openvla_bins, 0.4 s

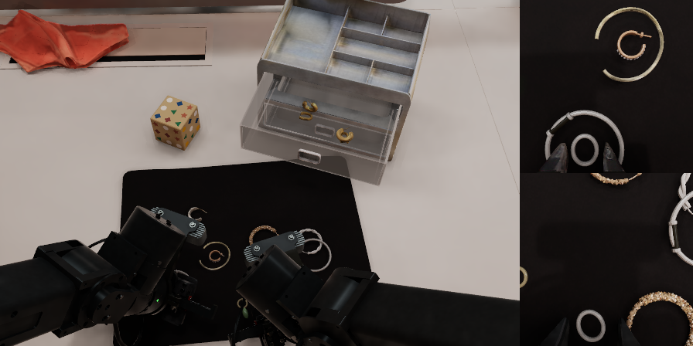R 35 187 717, -14 18 97, 94 -29 19, 28. L -123 161 735, 17 20 97, 92 32 -22, 24. Camera 713, -1 -56 -83

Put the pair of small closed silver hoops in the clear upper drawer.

131 132 131 130 127 128 60 127 132 130 129 128 128 68
